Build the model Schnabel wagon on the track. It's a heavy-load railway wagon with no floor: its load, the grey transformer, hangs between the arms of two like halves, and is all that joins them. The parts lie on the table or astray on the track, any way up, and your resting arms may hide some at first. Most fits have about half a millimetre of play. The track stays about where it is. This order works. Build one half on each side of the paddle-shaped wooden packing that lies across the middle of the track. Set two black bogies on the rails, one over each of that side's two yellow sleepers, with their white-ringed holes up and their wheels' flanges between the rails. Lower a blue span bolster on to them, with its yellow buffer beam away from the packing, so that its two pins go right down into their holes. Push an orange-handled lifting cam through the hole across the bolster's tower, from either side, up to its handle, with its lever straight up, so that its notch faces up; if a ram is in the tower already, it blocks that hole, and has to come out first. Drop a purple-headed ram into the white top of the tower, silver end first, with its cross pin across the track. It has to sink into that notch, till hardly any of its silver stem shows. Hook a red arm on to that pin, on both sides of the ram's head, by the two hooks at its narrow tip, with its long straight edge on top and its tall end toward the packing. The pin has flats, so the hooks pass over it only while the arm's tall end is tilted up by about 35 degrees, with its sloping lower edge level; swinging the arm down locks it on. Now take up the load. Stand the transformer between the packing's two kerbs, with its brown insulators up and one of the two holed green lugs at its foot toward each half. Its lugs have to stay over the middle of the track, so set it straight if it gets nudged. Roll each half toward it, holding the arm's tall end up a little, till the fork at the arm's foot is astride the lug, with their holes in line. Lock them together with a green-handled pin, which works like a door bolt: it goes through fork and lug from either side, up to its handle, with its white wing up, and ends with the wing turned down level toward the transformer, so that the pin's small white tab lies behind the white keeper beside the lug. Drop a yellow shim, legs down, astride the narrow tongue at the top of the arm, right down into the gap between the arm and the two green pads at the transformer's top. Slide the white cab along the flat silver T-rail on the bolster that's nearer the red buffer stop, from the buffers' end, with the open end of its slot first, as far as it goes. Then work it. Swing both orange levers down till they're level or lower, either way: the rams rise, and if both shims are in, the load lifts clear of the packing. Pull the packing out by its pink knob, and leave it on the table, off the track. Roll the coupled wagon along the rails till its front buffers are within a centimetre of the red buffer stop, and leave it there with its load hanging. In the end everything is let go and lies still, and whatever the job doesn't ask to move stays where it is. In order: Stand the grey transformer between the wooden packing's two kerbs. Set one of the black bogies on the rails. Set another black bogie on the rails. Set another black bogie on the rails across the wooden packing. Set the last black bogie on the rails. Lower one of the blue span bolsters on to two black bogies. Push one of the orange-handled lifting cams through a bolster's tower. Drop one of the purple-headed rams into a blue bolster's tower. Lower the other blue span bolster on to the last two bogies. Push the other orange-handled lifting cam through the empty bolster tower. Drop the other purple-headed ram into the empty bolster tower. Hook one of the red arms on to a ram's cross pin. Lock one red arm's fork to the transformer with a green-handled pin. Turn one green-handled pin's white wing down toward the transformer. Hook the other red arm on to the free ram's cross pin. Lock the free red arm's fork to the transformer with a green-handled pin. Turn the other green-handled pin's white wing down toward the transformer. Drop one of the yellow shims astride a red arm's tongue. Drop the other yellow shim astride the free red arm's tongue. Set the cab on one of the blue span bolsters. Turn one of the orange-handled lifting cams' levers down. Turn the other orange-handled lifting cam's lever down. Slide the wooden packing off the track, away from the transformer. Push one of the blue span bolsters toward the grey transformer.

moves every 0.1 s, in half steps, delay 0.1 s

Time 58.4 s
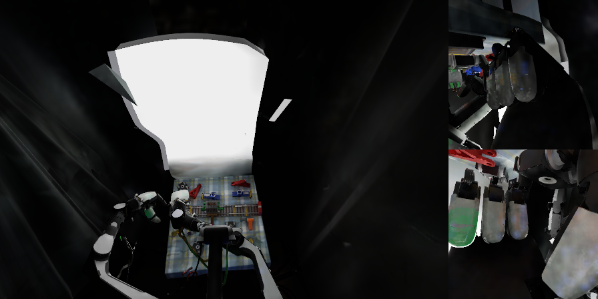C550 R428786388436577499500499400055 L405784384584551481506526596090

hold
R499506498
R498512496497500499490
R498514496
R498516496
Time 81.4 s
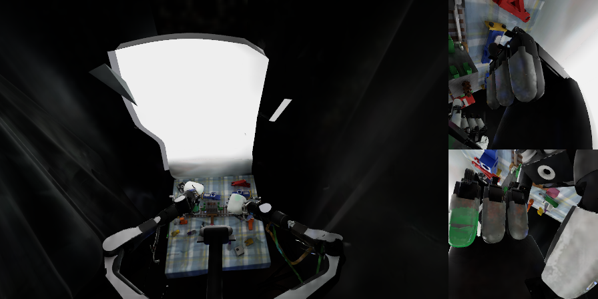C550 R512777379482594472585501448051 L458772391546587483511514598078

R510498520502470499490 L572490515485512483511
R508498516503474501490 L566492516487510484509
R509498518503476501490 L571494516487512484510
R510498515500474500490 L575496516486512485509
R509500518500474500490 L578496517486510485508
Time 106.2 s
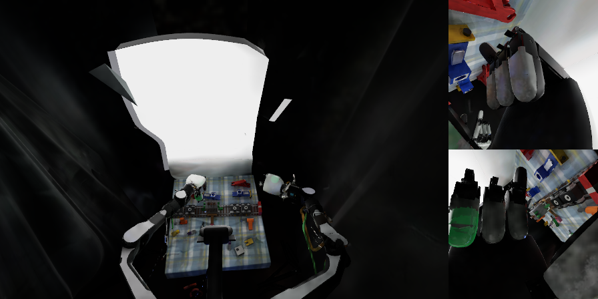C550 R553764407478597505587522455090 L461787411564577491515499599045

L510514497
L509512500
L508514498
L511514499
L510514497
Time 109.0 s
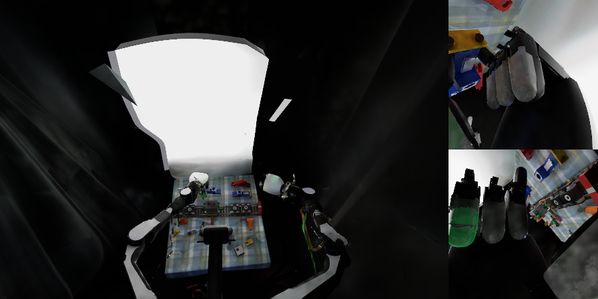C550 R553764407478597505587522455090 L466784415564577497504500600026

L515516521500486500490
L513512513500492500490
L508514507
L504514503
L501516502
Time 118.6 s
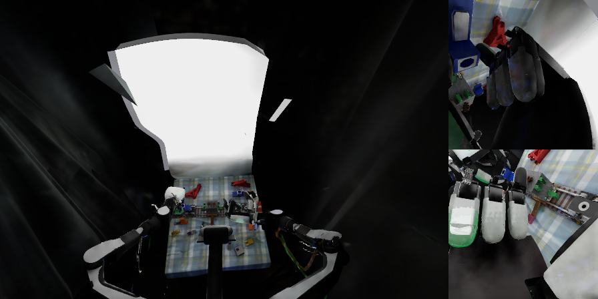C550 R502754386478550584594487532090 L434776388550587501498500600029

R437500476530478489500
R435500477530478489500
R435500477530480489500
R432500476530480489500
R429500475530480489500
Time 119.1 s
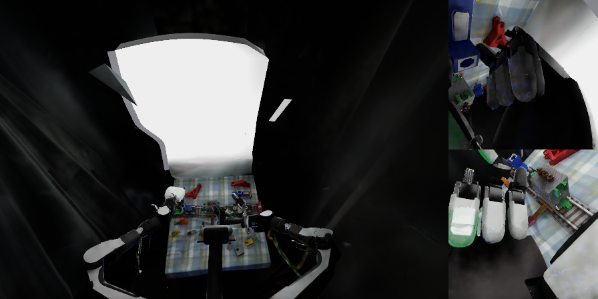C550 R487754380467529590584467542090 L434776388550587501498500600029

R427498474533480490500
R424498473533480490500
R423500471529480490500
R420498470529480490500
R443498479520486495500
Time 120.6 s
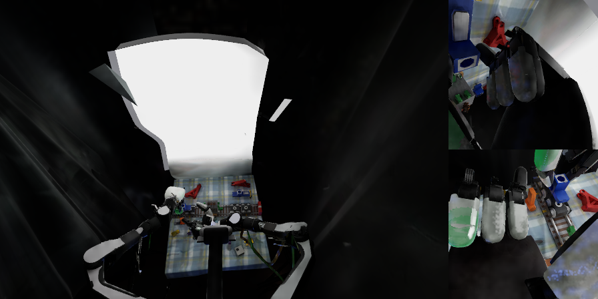C550 R451754367444496583564435541090 L434776388550587501498500600029

R480498492503498501500
R481498494
R482498496502498499500
R484498495
R489496496
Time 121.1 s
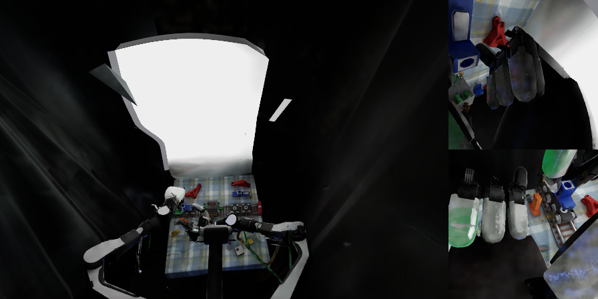C550 R447754365442495582563434541090 L434776388550587501498500600029

R495498498
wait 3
L498500501
L496500502501498502490
L498506501
L502510499500500500490
L502516499
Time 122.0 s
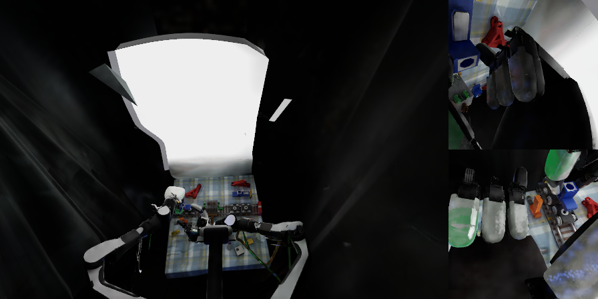C550 R446754365442495582563434541090 L434777388550587502498499600029

L499518498
L497512499
L499508498
L499504498
L498504496
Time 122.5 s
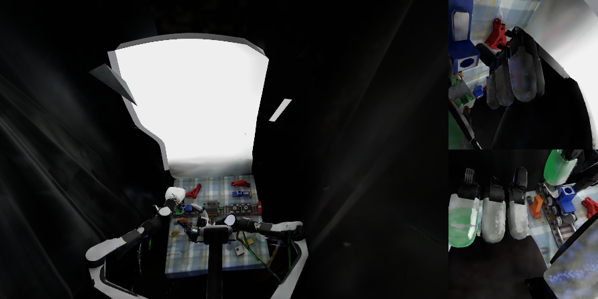C550 R446754365442495582563434541090 L434778389550587502498499600029

L498504496
L499504498
hold
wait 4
L500506500
L500512500
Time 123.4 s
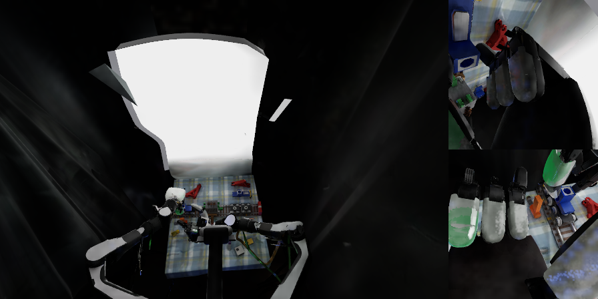C550 R446754365442495582563434541090 L434779388550587502498499600029

L499512498
L499508498
hold
hold
hold
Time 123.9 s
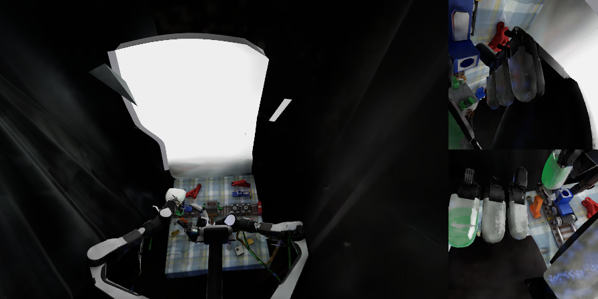C550 R446754365442495582563434541090 L434781388550587502498499600029

L500500500500500500519
L500500500500500500519
L500500500500500500512
L500500500500500500508
L500500500500500500506
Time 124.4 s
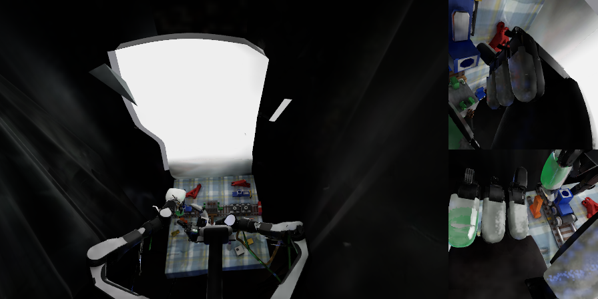C550 R446754365442495582563434541091 L434781388550587502498499600037

L500500500500500500506
L498500501500500500505
L498500501500500500505
L498500501500500500505
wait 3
R518502478 L500478500
R537502453 L502456499
R551506437 L505438502
R559508439 L505452497504510498507
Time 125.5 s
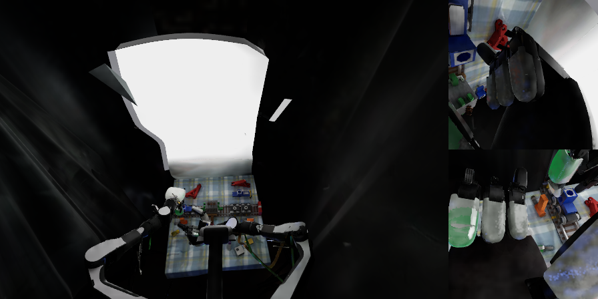C550 R450753357441494581564435541091 L434775388549587500499500600038

R559504444 L504468494504520500507
R556504447 L502480490504524500506
R537504471 L497488490504528500508
R519504493 L492492488504534504508
R508502503 L490498485504536507509
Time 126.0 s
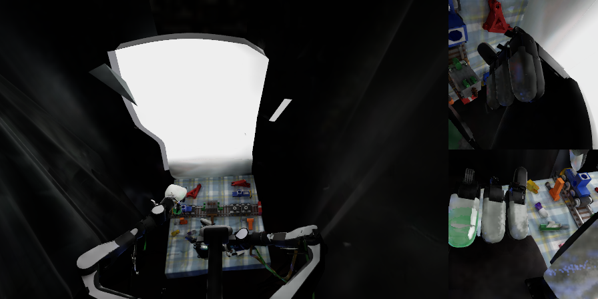C550 R458754347442495581564435542091 L436771386546588493522497597042

R506500504 L493498486504536504508
L496498487504536504509
L494498487504538504508
L494500487504538504509
L496500487504536504508
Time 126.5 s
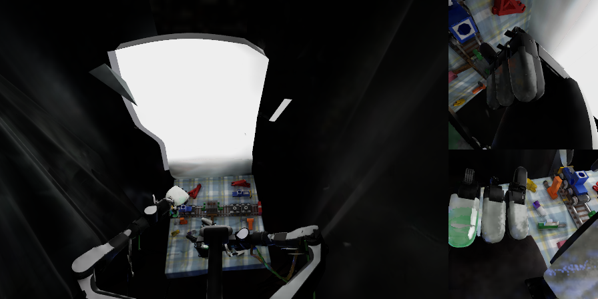C550 R459754348442495581564435541091 L436771382538591482553495585048

L497502486504536504509
L500502487504538504508
L498504487504538503509
L498504487504538503507
L500504487504540503509
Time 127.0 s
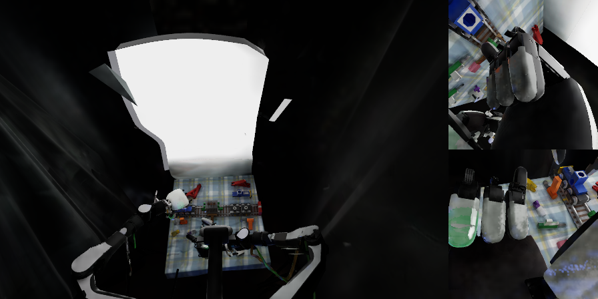C550 R459754348442495582564435541091 L435771379528593475577494564054

L503504487504540503508
L501506488503540501508
L501508488503538501506
L501512488502538499505
L503514487502540499505
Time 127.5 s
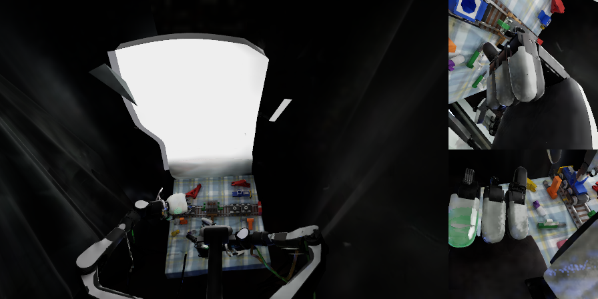C550 R459754348442495582564435541091 L435773376517594471594494534059

L504516489500530500505
L504516491497520499500
L504516494497516499500
L502516495498514501500
L502516495498514501500
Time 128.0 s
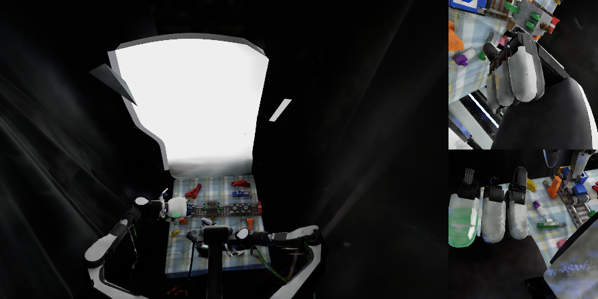C550 R459754348442495582564435541091 L435776373511594468599494516060

L504512496498510501500
L504506498
hold
hold
hold
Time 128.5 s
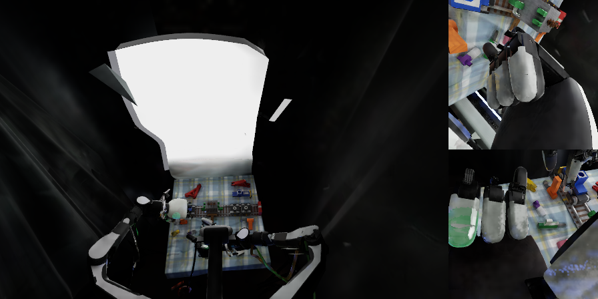C550 R459754348442495582564435541091 L436778373509594467599495512060

L503496501502500499488
L504494500501500497488
L501504502499498498486
L499514503500498500491
L496518502501498502495
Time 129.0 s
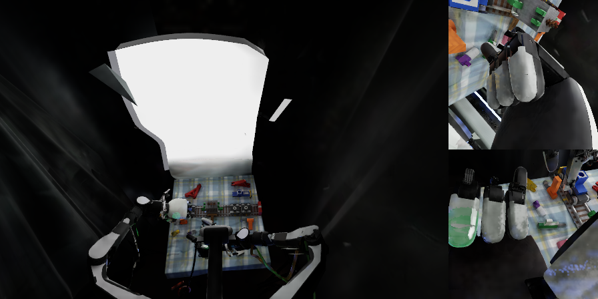C550 R459754348442495582564435541091 L436778373510594467599494512048

L500518500
L501516502
L500516500
L500516500
L500512500
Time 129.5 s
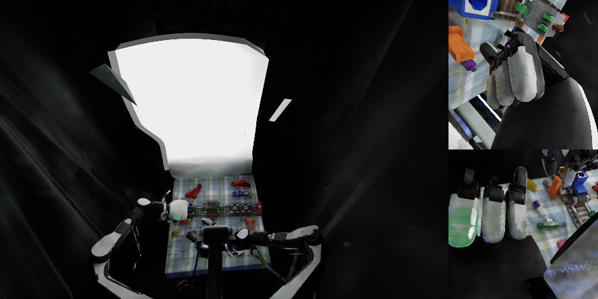C550 R459754348442495582564435541091 L436782373509594467599494512047

L500508500
L502502499
L500500500
hold
hold
L500500500499500498461
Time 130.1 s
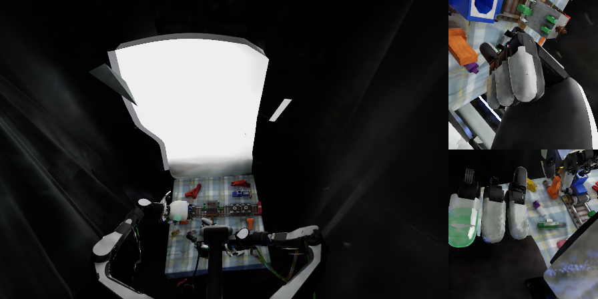C550 R459754348442495582564435541091 L436783373509594467599495512047

L500500500500500500461
L500500500500500500474
L502500499500500500492
L501500502500500500492
L500500500500500500492
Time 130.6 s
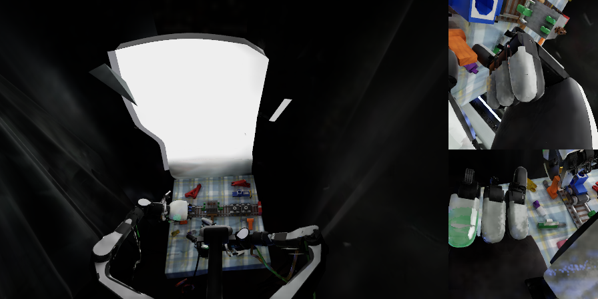C550 R459754348442495582564435541091 L436783373510594467599494513019

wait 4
R501462511498500501500 L502470499
R503424523494500505500 L504440496499502498490
R511406548492500515500 L496402506511496490490
R521418570483504520500 L481382516523488484490
R521448579479504520500 L475392521524478486490
R518466576479504520500 L477408525522474487490
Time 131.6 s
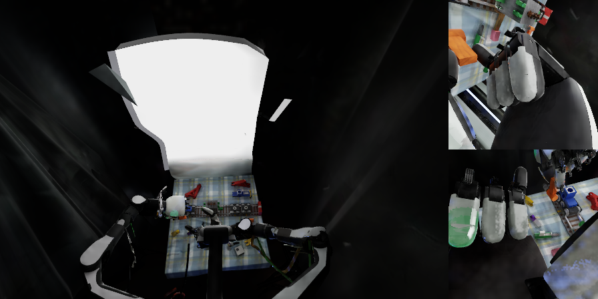C550 R461737358443500582571449549091 L435764375517596476598487517019

R512482556483502515500 L487434520517480489490
R510492555486500512500 L497450521513480489490
R510494564487500511500 L502460526509476491490
R512494570487502511500 L504462527508476489490
R506496544492502506500 L508466530508470489490
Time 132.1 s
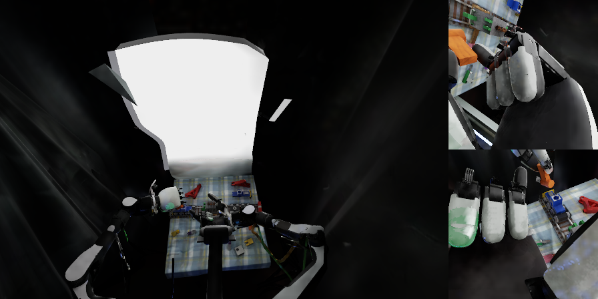C550 R466735373445505583576463553091 L434752381529595490591476533019

R498498514 L512470537505464488490
R495500498 L515478539501462488490
R495500498 L520484539498462487490
L521492537496462491490
L524498535493464490490
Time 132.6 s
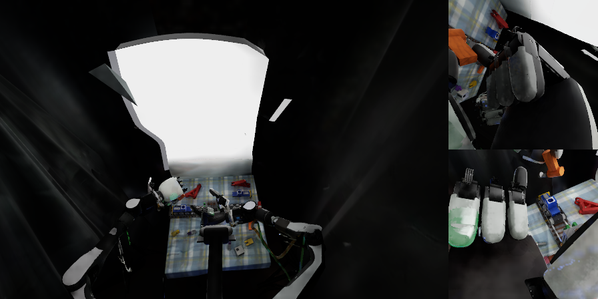C550 R466735375444506583577465554091 L436747390538592502573469561019

L525502537491464491490
L522508536489464492490
L519512538488464495490
L516516537488464495490
L515520535487464496490
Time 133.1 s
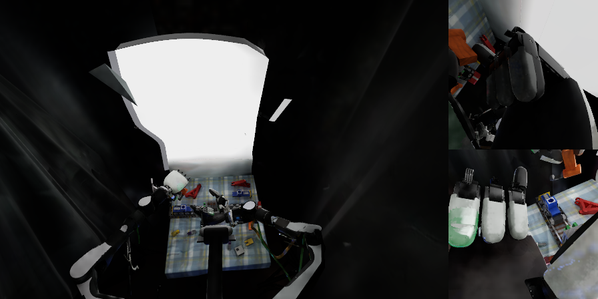C550 R466735375444506583577465554091 L439750399543590506548472583019

L516522532485464496490
L512528530481464498490
L512530528481466498490
L508538525481466503490
L503544523480466505490
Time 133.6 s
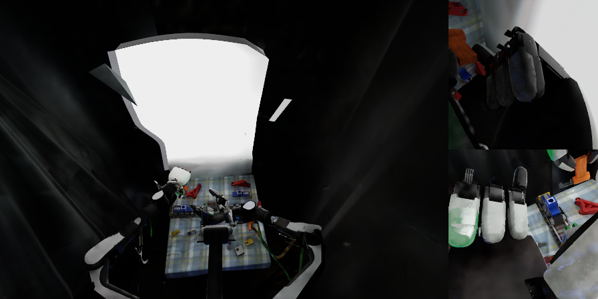C550 R466735375444506583577465554091 L439757405542591506519485597019

L497550517481470507490
L493550513484476508490
L491548509486482507490
L494532505491488504490
L496524500496494504490
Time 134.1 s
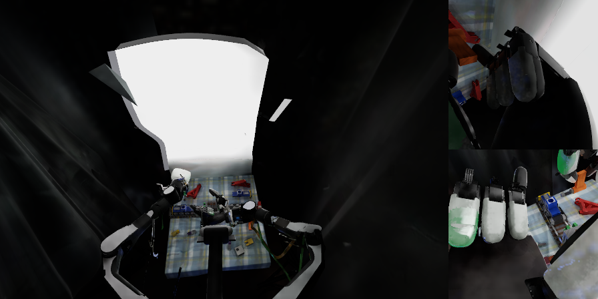C550 R466735375444506583577465554091 L437767408537593502500498600019

L496522497
L496522496
L495520494497498504490
L496516496
L498516496
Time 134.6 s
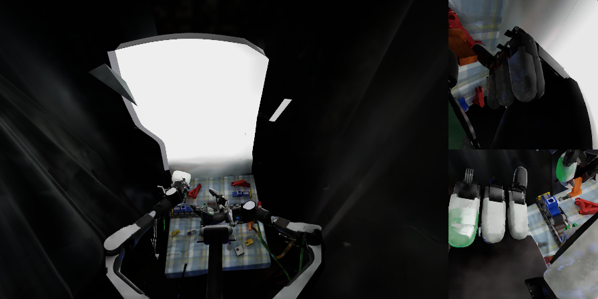C550 R466735375444506583577465554091 L436771407535594501498499600019

L496516496
L494514496
L496508497
hold
hold
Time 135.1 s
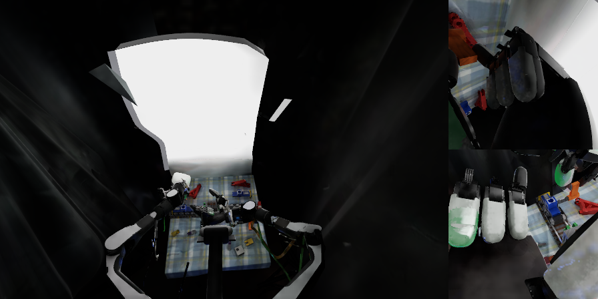C550 R466735375444506583577465554091 L436774406535594501498499600019

hold
L500502496
L504502489
L502500486
L499500485
L496500487
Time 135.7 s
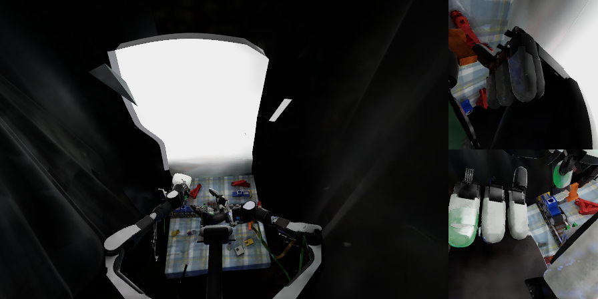C550 R466735375444506583577465554091 L437774405535594501499499600019

L494500487
L496502491
L498504492
L499504494
L502504495
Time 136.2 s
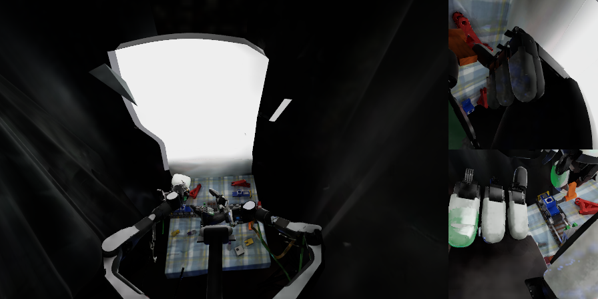C550 R466735375444506583577465554091 L436773404534594502499498600019

L502504495
L502506495
L502504495
L500504496
L501504497
hold
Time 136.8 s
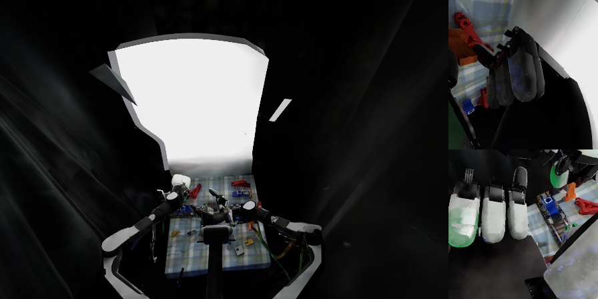C550 R466735375444506583577465554091 L436773403534594502498499600019

hold
hold
hold
L498500505
L499498512
L500496513
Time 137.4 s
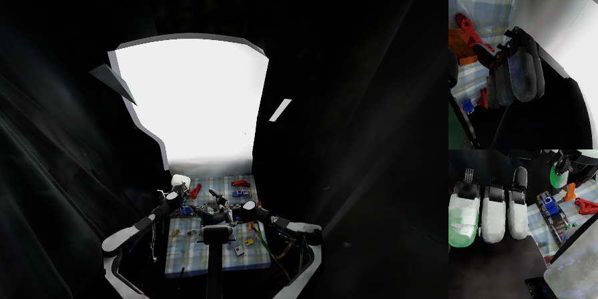C550 R466735375444506583577465554091 L435774404535594501498500600019

L502496517
L504492521
L504492516
L504492512
L503490510
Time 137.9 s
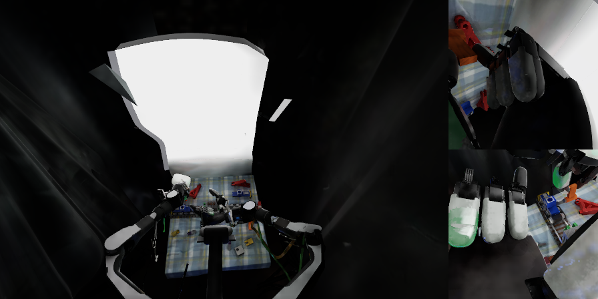C550 R466735375444506583577465554091 L436775405535594500498501600019

L500490509
L500490509
L500490509
L499490507
L500494504
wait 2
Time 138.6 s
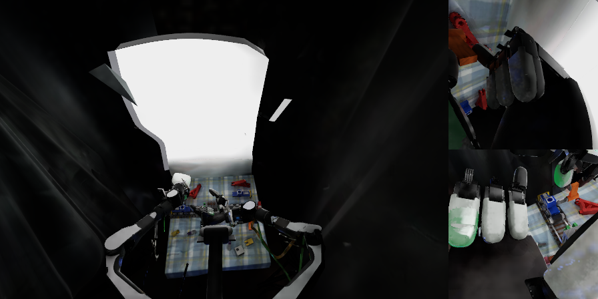C550 R466735375444506583577465554091 L436774406535594501498500600019

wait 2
L496502496498502501490
L493504490
L493504490497502499490
L492502493
L496502496
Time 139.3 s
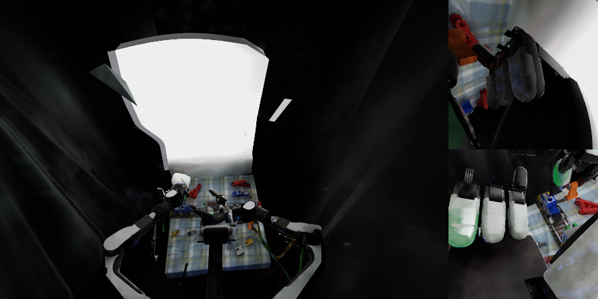C550 R466735375444506583577465554091 L435774405534594500499500600019

L498502496
L499504498
L499504498
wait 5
L494500501
L487500502
L487500502501498502490
L490500503
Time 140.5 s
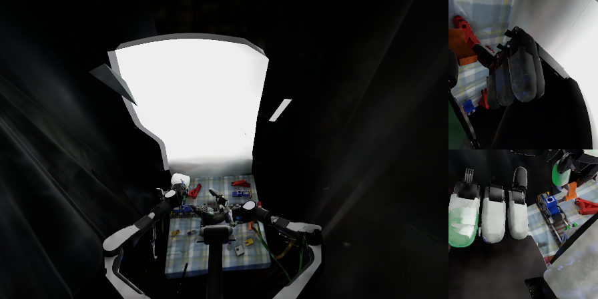C550 R466735375444506583577465554091 L434774405534594499500501600019

L496500502
hold
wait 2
L504498503
L509496504
L510498497
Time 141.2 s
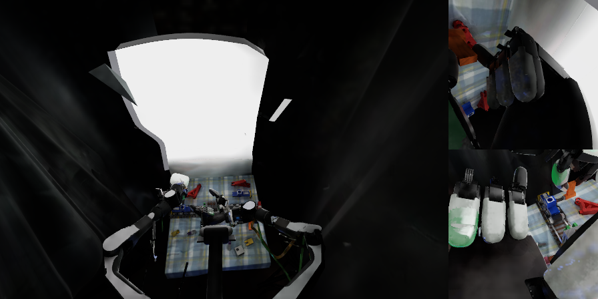C550 R466735375444506583577465554091 L433774405533594500499501600019

L511498490
L506500490
L504500489
L499498489
L500500487
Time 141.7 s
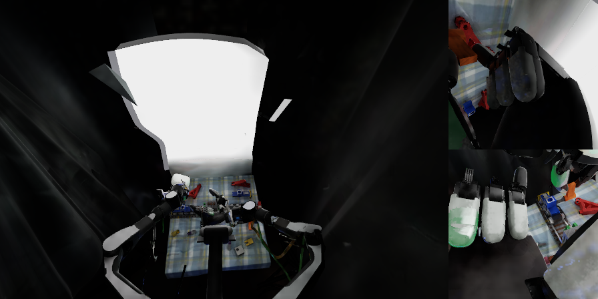C550 R466735375444506583577465554091 L435774404533594500499500600019

L501500488
L503500492
L500500496
hold
hold
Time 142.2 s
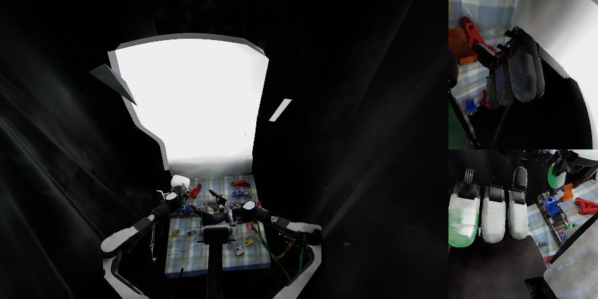C550 R466735375444506583577465554091 L435774402533594500499500600019

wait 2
L500498491
L502498481
L500498487
L500498487
L499498485
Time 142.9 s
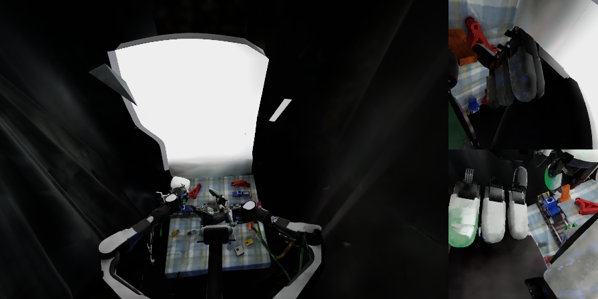C550 R466735375444506583577465554091 L435774400534594500499500600019

L501500484
L499500485
L498500483
L499502480
L501504484
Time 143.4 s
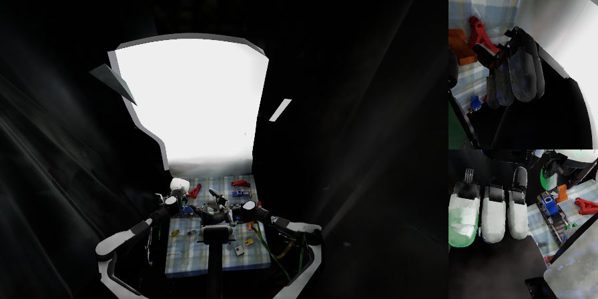C550 R466735375444506583577465554091 L435773397533594501499499600019

L501506488
L503508492
L503508492
L504508494
L504508494
L504506494
L502506495
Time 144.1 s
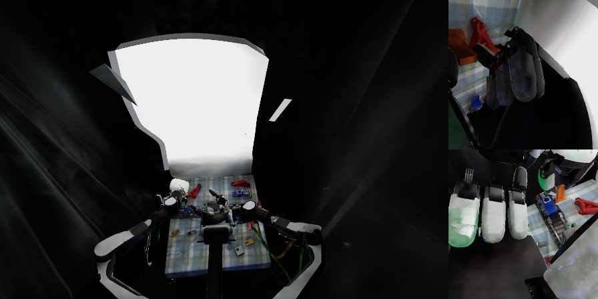C550 R466735375444506583577465554091 L434773396533594501499499600019

L503502496
hold
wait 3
L497502504500496500490
L493504508500490500490
L494502501501492502490
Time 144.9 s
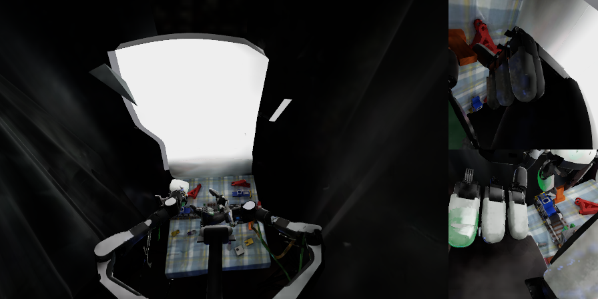C550 R466735375444506583577465554091 L434774396534594501496500600019

L497500495
L499496494
L498496492
L496496488
L496496493
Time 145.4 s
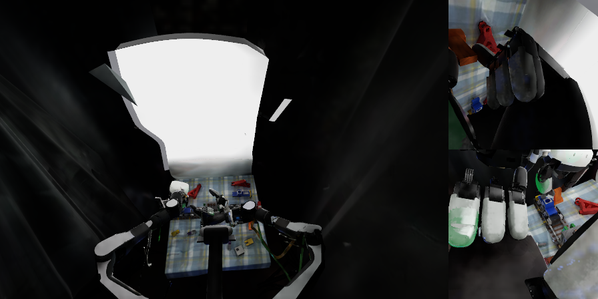C550 R466735375444506583577465554091 L434774394533594502495500600019

L496498497
L496498502
L497498504
L497498504
L497496504
L497498504
L497498504
L497498504
L499498503
hold
L498498501502502499521
L498498501502502499521
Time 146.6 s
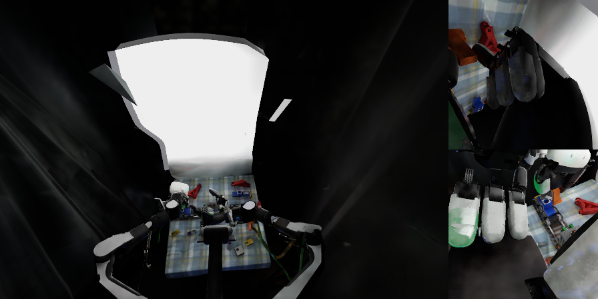C550 R466735375444506583577465554091 L434774393533594502495500600019

L496498502500500500515
L501496502500500500510
L504496503502500499507
L501496502502500499506
L501498502500500500505
